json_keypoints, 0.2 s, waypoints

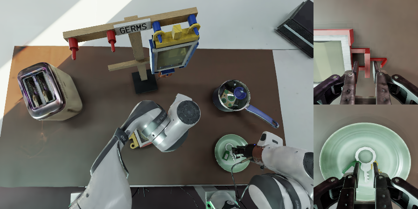R 347 -417 75, -5 0 -100, 30 -95 -2, 24. L 503 -85 58, -1 2 -100, 38 -92 -2, 30. Camera 470 4 763, 15 -2 -99, 0 -100 2
{"right": {"points": [352.9, -416.9, 195.1, 340.8, -395.5, 75.6, 354.1, -437.6, 74.8]}, "left": {"points": [503.7, -87.6, 178.1, 512.1, -108.2, 57.6, 493.1, -62.0, 58.7]}}

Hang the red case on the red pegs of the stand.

{"right": {"points": [352.8, -416.9, 194.9, 340.8, -395.5, 75.4, 354.1, -437.5, 74.6]}, "left": {"points": [505.8, -90.4, 159.3, 515.6, -112.5, 39.1, 496.4, -66.1, 39.5]}}
